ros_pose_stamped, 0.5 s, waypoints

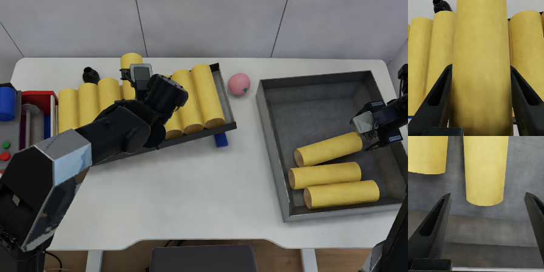R 392 -415 103, 6 30 -95, 95 28 15, 75. L 433 138 203, 75 27 -60, 19 -96 -20, 54. Camera -7 3 863, 47 -2 -88, -2 -100 1
right_pose: {position: {x: 0.3917, y: -0.4155, z: 0.1030}, orientation: {x: -0.582, y: -0.798, z: -0.141, w: 0.066}}
right_gripper: {position: 0.0750}
left_pose: {position: {x: 0.4326, y: 0.1382, z: 0.2027}, orientation: {x: -0.893, y: -0.041, z: -0.429, w: 0.133}}
left_gripper: {position: 0.0540}

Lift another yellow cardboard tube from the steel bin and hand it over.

right_pose: {position: {x: 0.3959, y: -0.4096, z: 0.0530}, orientation: {x: -0.583, y: -0.797, z: -0.141, w: 0.070}}
right_gripper: {position: 0.0757}
left_pose: {position: {x: 0.4308, y: 0.1463, z: 0.1487}, orientation: {x: -0.887, y: -0.049, z: -0.444, w: 0.121}}
left_gripper: {position: 0.0420}
